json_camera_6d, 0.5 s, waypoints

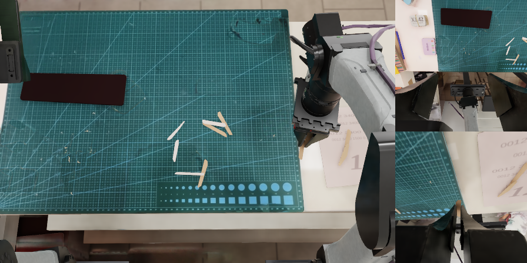R 200 14 838, 0 36 93, 98 19 -8, 7. L -281 -81 608, 1 -13 99, 100 -3 -2, 87. Camera 850, -1 -33 -94
{"right": {"position": [0.200, 0.014, 0.838], "rotation": [0.201, -0.913, 0.356, 0.979, 0.186, -0.077], "gripper": 0.007}, "left": {"position": [-0.281, -0.081, 0.608], "rotation": [-0.030, -0.991, -0.134, 0.999, -0.027, -0.019], "gripper": 0.087}}

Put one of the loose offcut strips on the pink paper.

{"right": {"position": [0.266, 0.014, 0.844], "rotation": [0.169, -0.928, 0.333, 0.986, 0.156, -0.066], "gripper": 0.000}, "left": {"position": [-0.281, -0.081, 0.608], "rotation": [-0.030, -0.991, -0.134, 0.999, -0.028, -0.019], "gripper": 0.087}}
